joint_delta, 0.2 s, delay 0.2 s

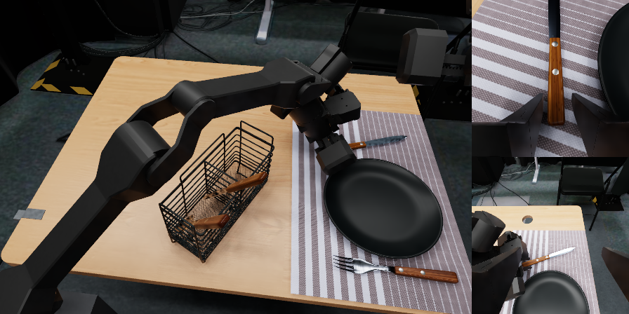R joints 0 69 74 -45 -1 0, 350 -277 272, 76 2 -65, 1 -100 -2, 86. L joints -44 148 130 -41 16 22, 411 -181 20, 17 -54 -83, -94 -33 2, 29. Camera -62 -27 550, 62 7 -78, 11 -99 0

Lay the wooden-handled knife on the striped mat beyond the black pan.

L505468501467504506501
